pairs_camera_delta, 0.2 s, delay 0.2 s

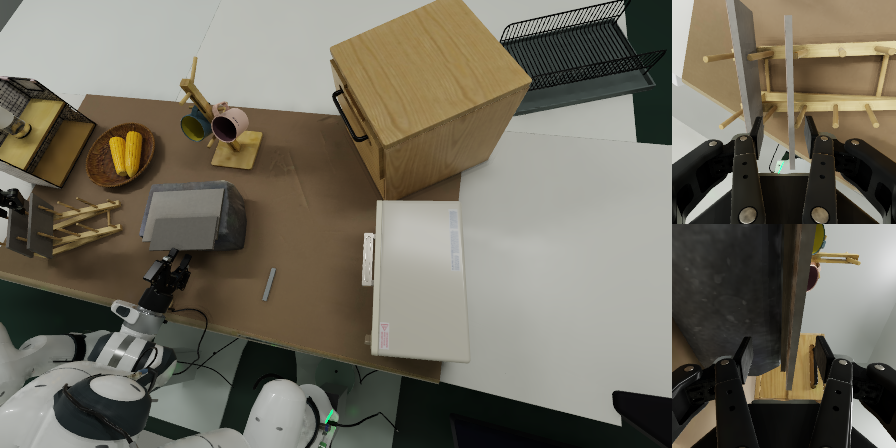R -444 87 901, 37 -89 27, -18 -35 -92, 59. L -950 -35 921, -12 43 89, 96 -19 22, 42. Camera 921, -15 -34 -93

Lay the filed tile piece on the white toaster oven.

R: position x=-1 y=-21 z=-2 rotation rx=+1.1 ry=-1.9 rz=-0.3 grip=-1 | L: position x=+2 y=+7 z=+22 rotation rx=+1.3 ry=-0.5 rz=-2.1 grip=-1
